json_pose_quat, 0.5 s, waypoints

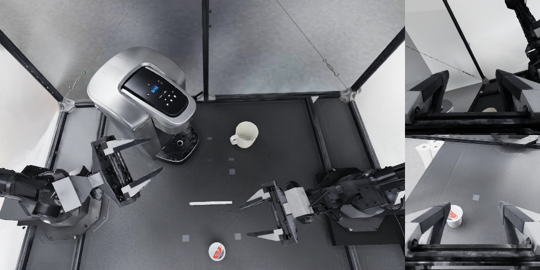R -74 -89 188, -19 92 -33, 98 20 0, 60. L 41 130 372, 30 -93 23, -82 -37 -43, 60. Camera -143 18 841, 44 0 -90, -3 -100 -2
{"right": {"position": [-0.074, -0.089, 0.188], "rotation": [0.448, -0.517, -0.631, -0.366], "gripper": 0.060}, "left": {"position": [0.041, 0.130, 0.372], "rotation": [0.304, 0.404, -0.470, 0.724], "gripper": 0.060}}

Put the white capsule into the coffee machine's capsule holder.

{"right": {"position": [-0.124, -0.076, 0.082], "rotation": [0.400, -0.511, -0.702, -0.292]}, "left": {"position": [0.073, 0.119, 0.350], "rotation": [0.028, 0.407, -0.510, 0.757]}}
